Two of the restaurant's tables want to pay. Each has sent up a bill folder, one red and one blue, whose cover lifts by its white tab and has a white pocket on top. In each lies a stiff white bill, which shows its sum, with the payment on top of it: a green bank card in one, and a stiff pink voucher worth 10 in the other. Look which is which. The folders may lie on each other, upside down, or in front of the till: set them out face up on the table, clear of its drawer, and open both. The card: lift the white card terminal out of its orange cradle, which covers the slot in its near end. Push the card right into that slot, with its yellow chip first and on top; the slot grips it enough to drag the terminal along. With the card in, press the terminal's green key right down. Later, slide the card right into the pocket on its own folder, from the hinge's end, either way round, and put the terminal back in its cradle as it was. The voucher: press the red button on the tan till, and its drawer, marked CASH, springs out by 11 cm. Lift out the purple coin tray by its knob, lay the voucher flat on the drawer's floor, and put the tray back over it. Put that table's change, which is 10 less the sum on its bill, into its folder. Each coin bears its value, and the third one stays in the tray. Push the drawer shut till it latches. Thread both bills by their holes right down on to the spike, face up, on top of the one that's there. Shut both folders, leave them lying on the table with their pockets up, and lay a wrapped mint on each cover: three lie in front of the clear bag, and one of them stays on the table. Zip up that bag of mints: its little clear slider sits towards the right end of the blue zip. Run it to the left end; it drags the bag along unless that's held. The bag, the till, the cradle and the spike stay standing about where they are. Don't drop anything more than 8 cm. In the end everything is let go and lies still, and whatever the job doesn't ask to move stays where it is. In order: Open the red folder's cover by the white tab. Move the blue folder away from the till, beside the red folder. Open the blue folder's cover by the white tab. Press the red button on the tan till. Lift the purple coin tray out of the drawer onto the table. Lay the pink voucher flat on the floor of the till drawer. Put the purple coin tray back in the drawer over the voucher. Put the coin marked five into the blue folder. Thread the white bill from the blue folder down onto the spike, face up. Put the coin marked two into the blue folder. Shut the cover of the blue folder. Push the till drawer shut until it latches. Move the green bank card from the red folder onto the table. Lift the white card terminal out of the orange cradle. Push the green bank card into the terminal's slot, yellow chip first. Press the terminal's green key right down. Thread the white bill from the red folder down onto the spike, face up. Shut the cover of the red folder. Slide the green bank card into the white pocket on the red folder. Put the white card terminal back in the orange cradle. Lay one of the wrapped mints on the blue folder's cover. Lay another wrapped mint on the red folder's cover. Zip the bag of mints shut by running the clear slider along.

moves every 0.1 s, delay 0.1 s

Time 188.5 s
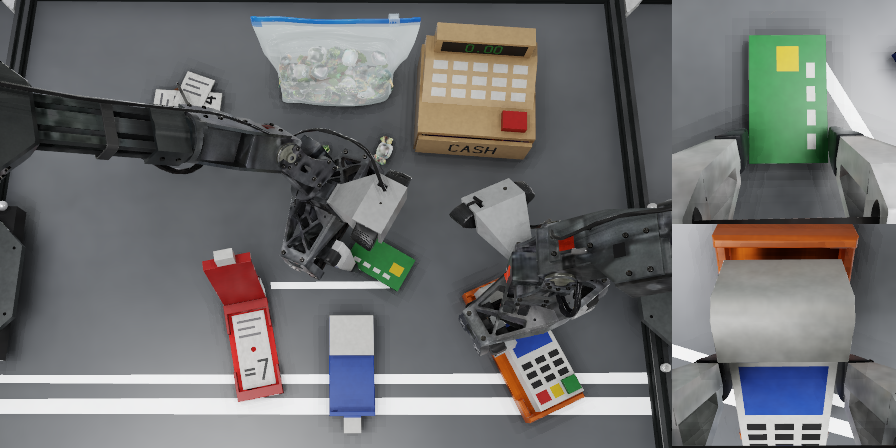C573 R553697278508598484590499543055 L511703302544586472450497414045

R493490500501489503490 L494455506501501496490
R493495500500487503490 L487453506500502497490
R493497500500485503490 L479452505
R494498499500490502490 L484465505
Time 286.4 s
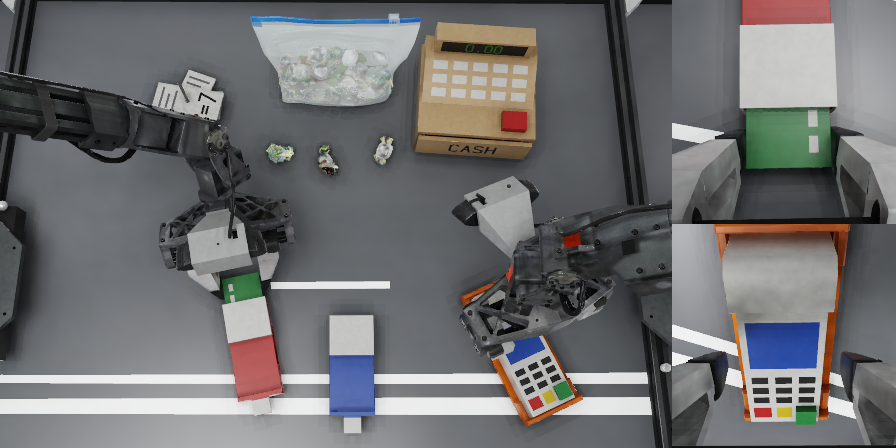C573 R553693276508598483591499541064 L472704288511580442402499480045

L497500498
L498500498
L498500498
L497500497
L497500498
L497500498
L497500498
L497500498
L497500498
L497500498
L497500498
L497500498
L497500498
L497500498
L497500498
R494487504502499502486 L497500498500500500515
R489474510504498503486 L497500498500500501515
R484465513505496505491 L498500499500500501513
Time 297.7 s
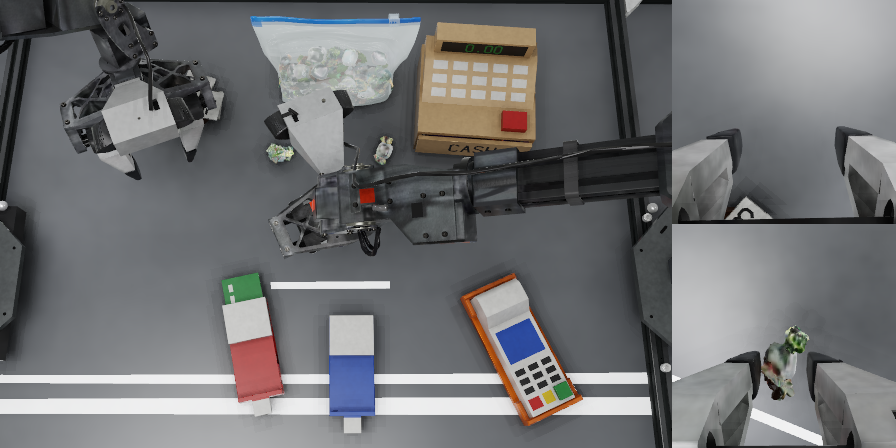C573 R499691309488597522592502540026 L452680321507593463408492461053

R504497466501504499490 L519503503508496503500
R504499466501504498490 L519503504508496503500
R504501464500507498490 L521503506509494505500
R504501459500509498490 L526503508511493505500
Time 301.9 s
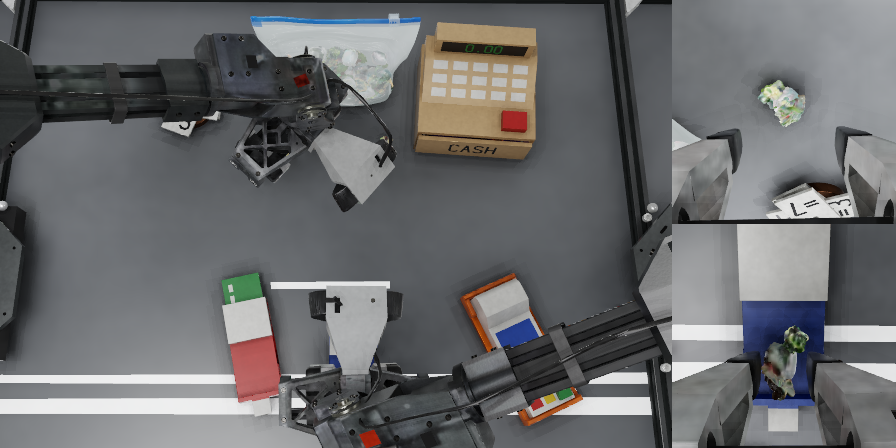C573 R504696262500597524600499502025 L484696334480597514435497424053

L504494498
L504493498
L504493498
L504494498
L503493499
L503494499
R498504502500501500490 L503493499
R498510504500502500490 L503493499
R499513502 L503494499
R500513498 L504494499
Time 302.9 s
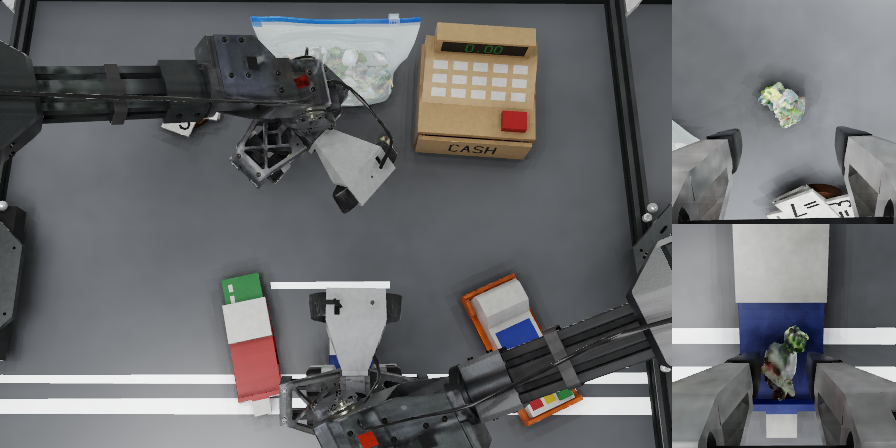C573 R504698262501597524600499502025 L484696334480597514434497425053

R501509498 L503493499
R501506499 L503494499
R502506500 L499503502
R502506500 L495512504
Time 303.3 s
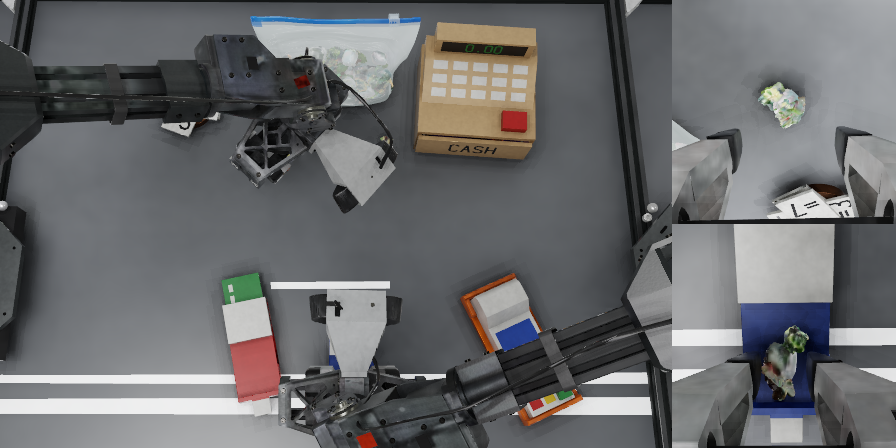C573 R504699262500597524600500501025 L484696334480597514434497425053

R502506500500500499516 L493518505501500500500
R502506500500500499516 L494519506
R502506500500500499514 L496518505
R502502500 L496517504
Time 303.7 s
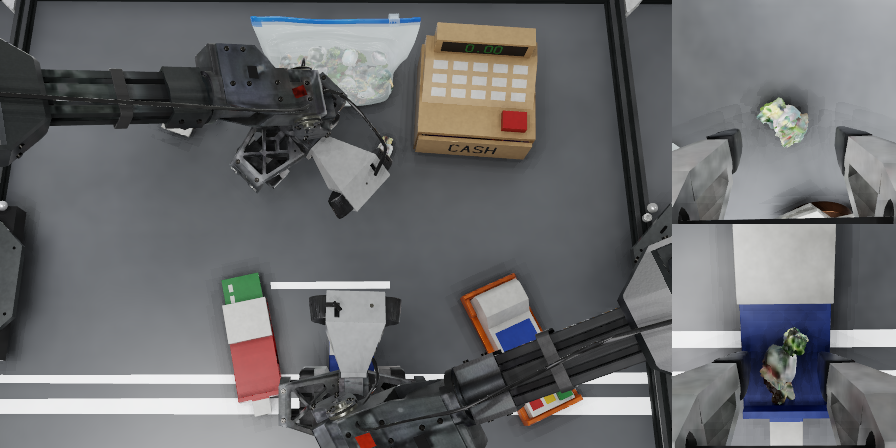C573 R504700262500597524600500501038 L483701335481597514433498426053

R502501500 L497510503
R502501500 L498505502
R500486501499500501500 L498501503
R498471502498499502500 L498500503
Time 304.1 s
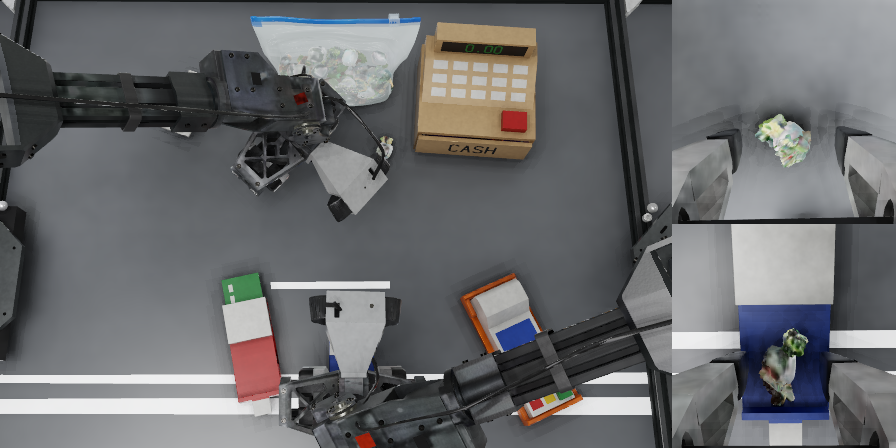C573 R504700262500597525600499501040 L483706335481597514433498426053

R496458502497499503500 L499499503
R498452505494494503500 L499499503501499500460
R499451510491489502500 L499498503501499500460
R500461512492491501500 L500498503501499499460
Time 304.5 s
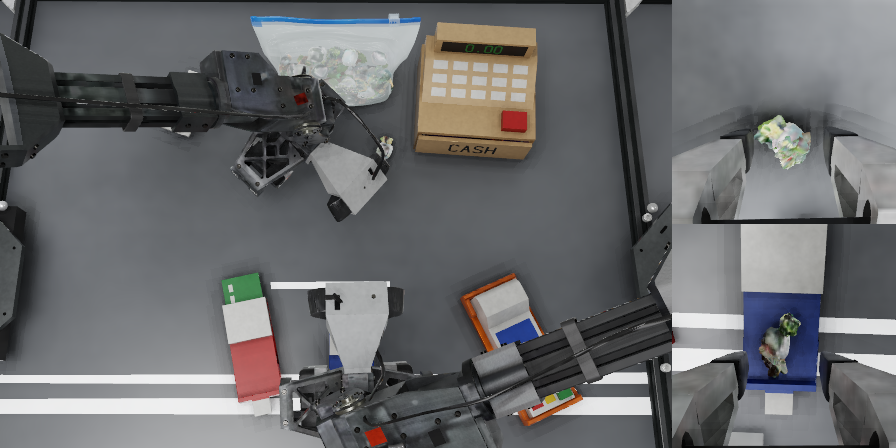C573 R505689262499598521600500507040 L483706335481597514433498426034

R502463514491490501500 L500498503501499499472
R504461514489487500500 L500498503501499499472
R502467512491490501500 L499498503501499500472
R501466513491490502500 L499499503
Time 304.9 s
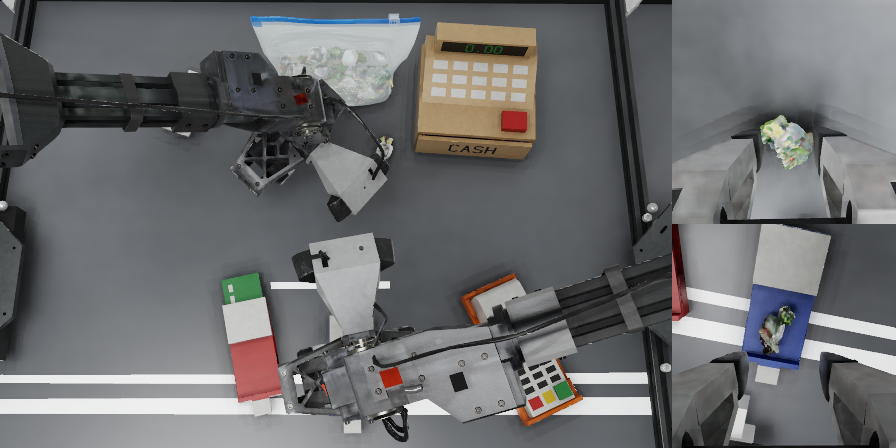C573 R506678266497599510597500523040 L483706335481597514433498426028

R501463513490487502500 L500498503
R500466512491489503500 L500497503
R502466519492489504500 L499498503
R505465523492485505500 L500498503
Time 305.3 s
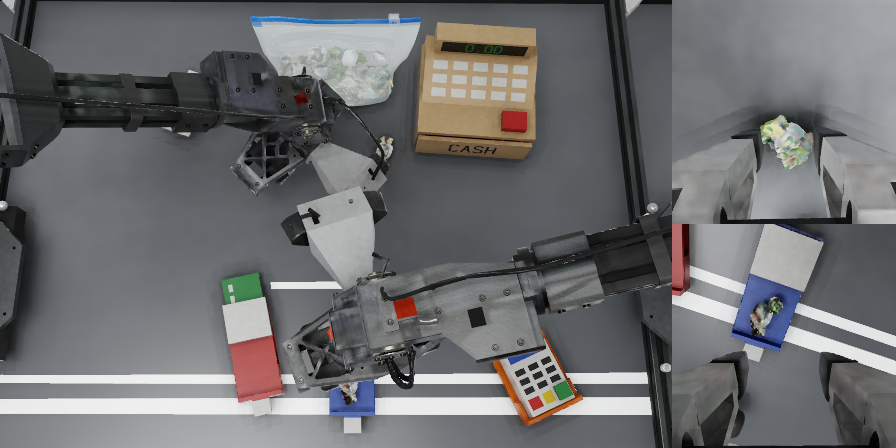C573 R507668270497600500593503537040 L483706335481597514433498426028

R504472519494489504500 L500498503
R506478524496490506500 L500498503
R508480528497486508500 L500497503
R507482526498488508500 L500498503
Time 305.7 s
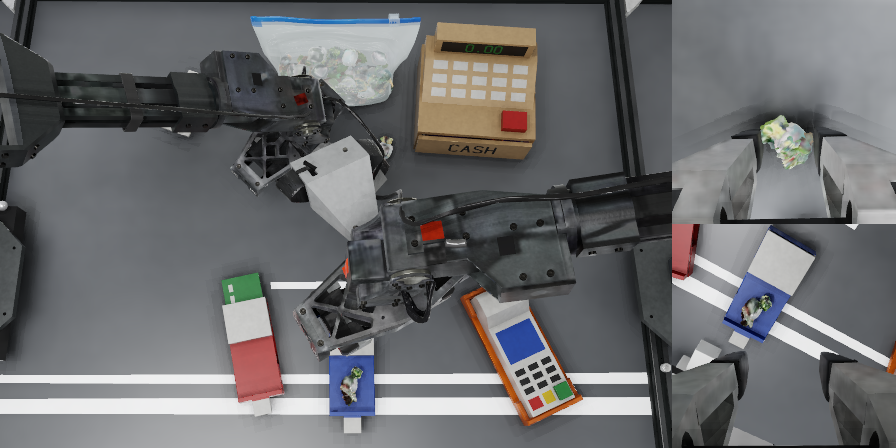C573 R509661276495600494586508550040 L483706335481597515433498425028

R507486530499491509500 L502484501501500498490
R508491531500491510500 L504468499501501497490
R507491532501491511500 L507458498502501496490
R507494535502491511500 L506461484502505496490
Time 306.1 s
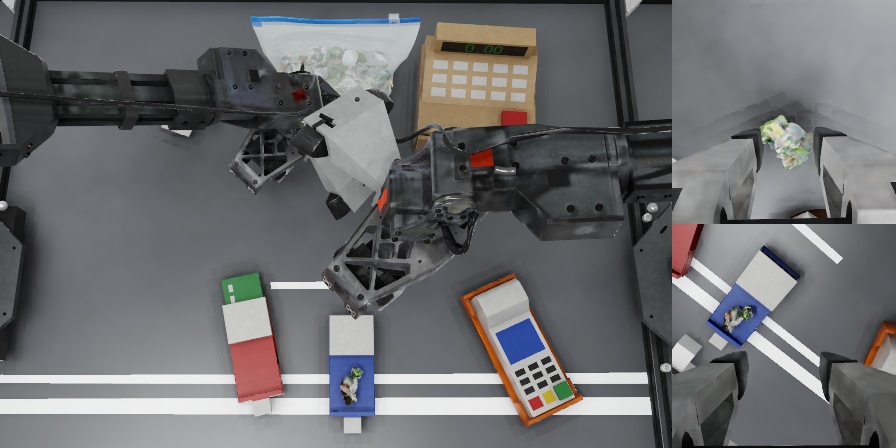C573 R512657286487599491576516563040 L482704335480597514434497425028

R507496535502491512500 L501472470501509497490
R507498534502492512500 L498481460500511499490
R507498534503492513500 L497486456500512499490
R507498534503492513500 L497489456500512499490
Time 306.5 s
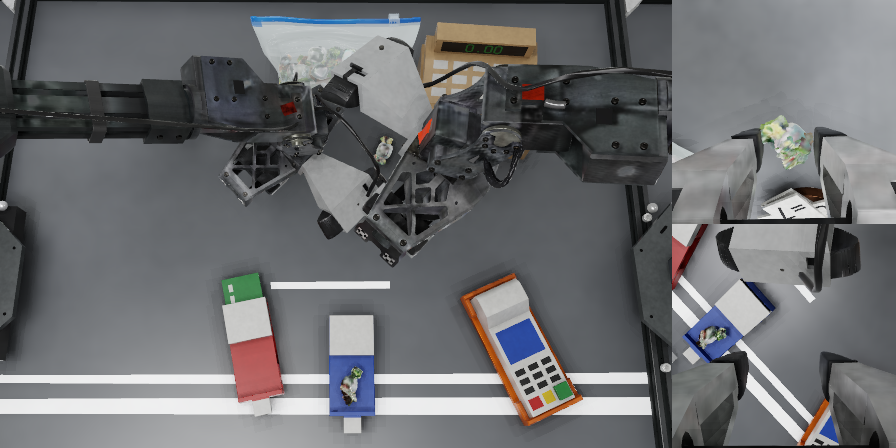C573 R516656297476597492565522573040 L482695328482597516429499429028

R508497534503492513500 L497491456500512498490
R505499524501496508500 L498492468500509498490
R504498524501496509500 L498492468500509499490
R504499526502494510500 L496493465501509499490
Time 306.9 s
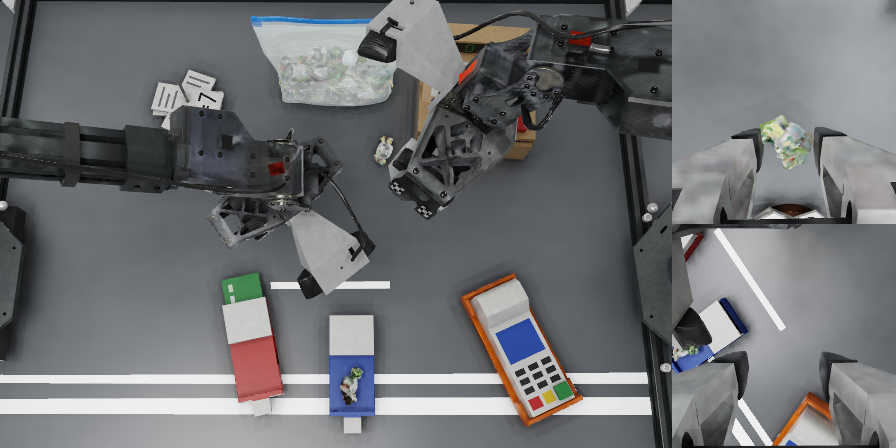C573 R519656309464593492553527580040 L481694314485597518420499440028

R507498533503493512500 L496492459501511499490
R504498525502496509500 L498492467500509498490
R504497525501496509500 L497493468500509499490
R504497525502493511500 L496493466500509499490
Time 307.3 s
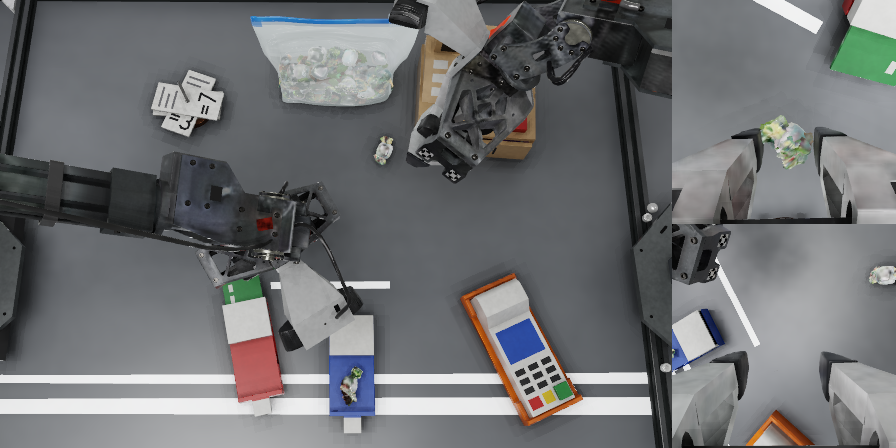C573 R522656318456590492544529585040 L480693303486597520414498448028

R507498533502493512500 L496492459500511498490
R505497526501497509500 L496493467500508498490
R504499525501497509500 L497493467500508498490
R504502526502494510500 L497492465500509499490
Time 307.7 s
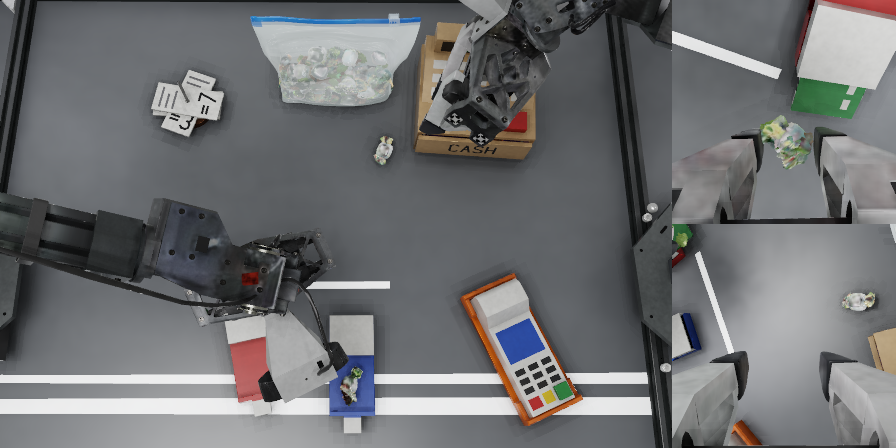C573 R525656327448585490532530590040 L479692291489597521409499457028

R506503533502493511500 L497491458500511498490
R505504526500497507500 L497492467500509498490
R505504525501497508500 L498494468500508499490
R505505526503494510500 L497496466500508499490
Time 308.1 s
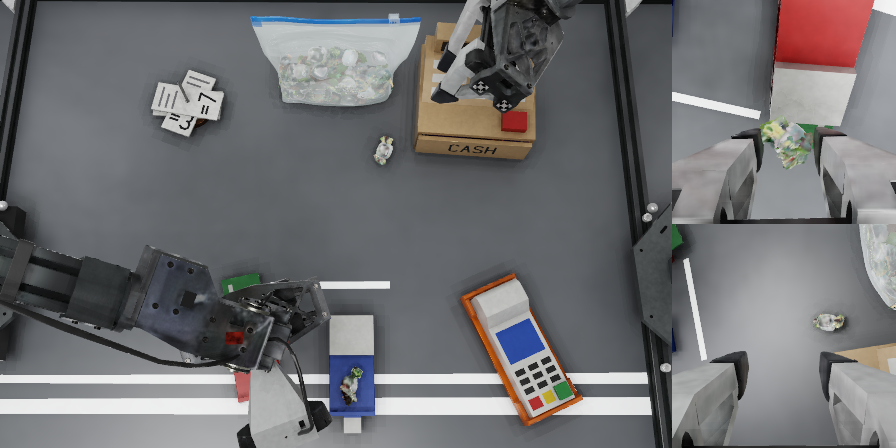C573 R527657336440579488519529594040 L478692279491597522405499468028

R507506533504494511500 L498497460500510499490
R509510538506496512500 L497508464500509500490
R509513538509496513500 L496521475500506501490
R507513530507498511500 L498521486500503500490
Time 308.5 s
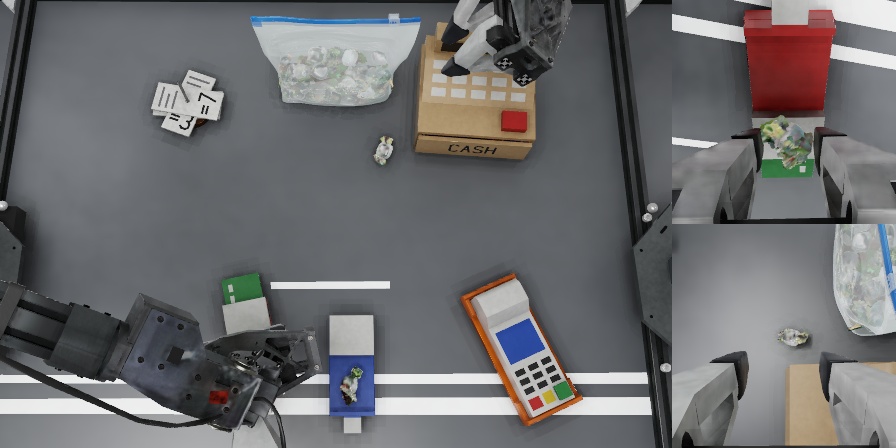C573 R530659346432572488505521598040 L476693268493597523403498478028

R505516525508501509500 L499512494
R503518521509502508500 L497506497
R502518519509502507500 L496503498
R502514516505503505500 L496503498
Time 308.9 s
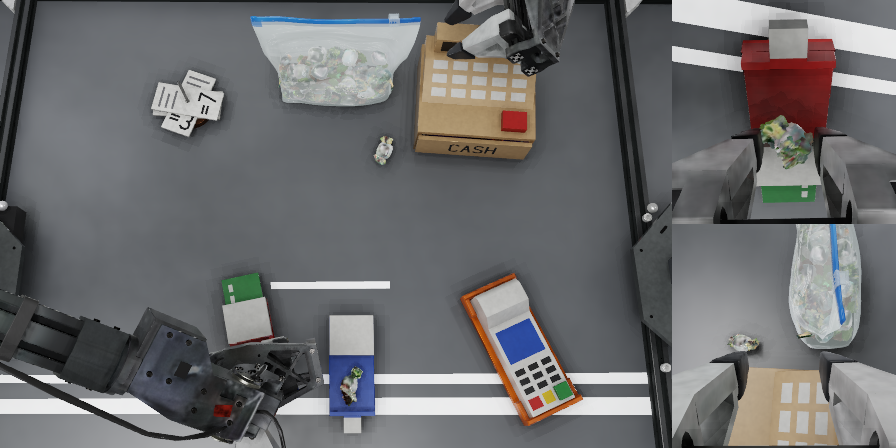C573 R532665354425566494500508600040 L477697266494597523402499478028

R498512512502503504500 L497502498
R494511508501502503500 L497502499
R493510506501502503500 L498501499
R493509504 L498502499
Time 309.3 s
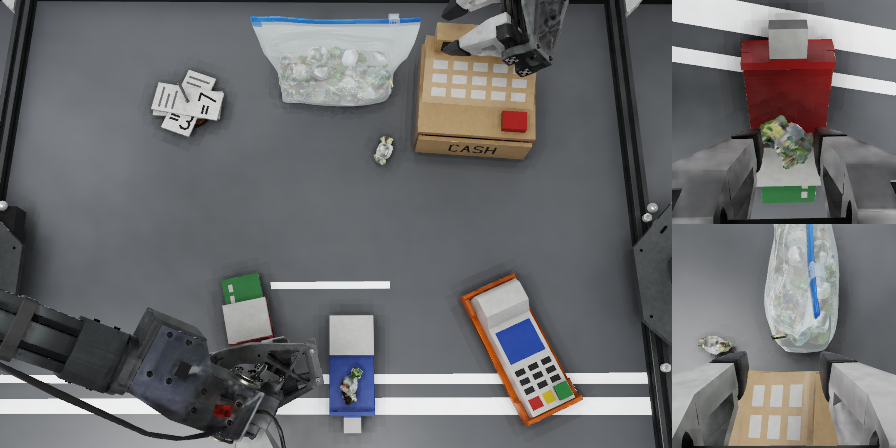C573 R532668358423563499500502600040 L477697266494597523402499478028

R493508503501501502500 L499501500
R492508502
R491508501501500502500
R492507501 L500500500
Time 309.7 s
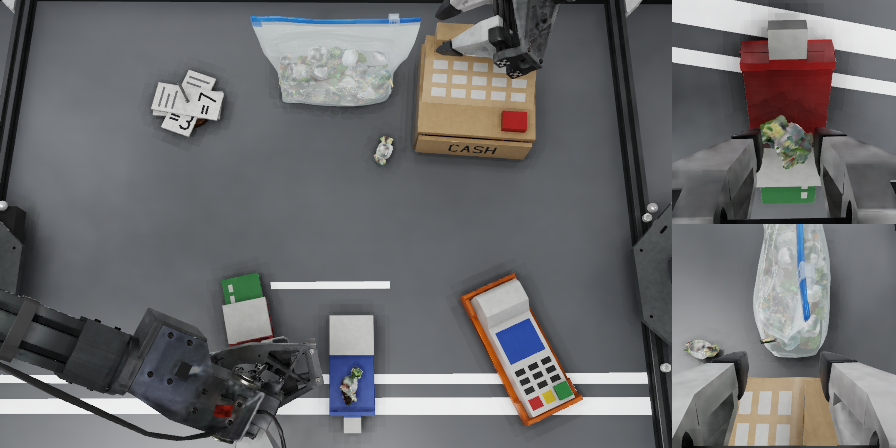C573 R530671359422562501501500600040 L477697266494597523402499478028

R494505500
R496503499
R498502499
R498502499
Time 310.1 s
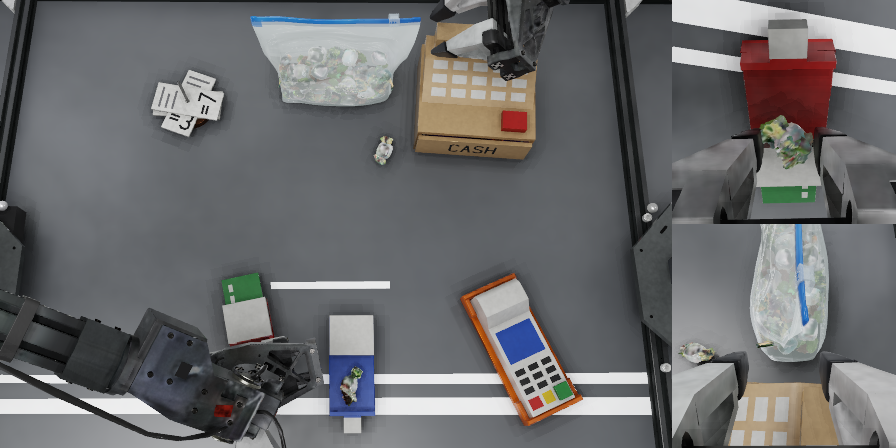C573 R529672359421562501501499600040 L477697267494597523402499479028

R498501500
R498501499
R498501499
R498502499
R497501500
R498501499
R497501500
R498501500
R498501499
R488507501 L497510501
R479514504 L496520503500499501490
R475514504 L497517502
R477511503 L499509502
R485504503 L502502500
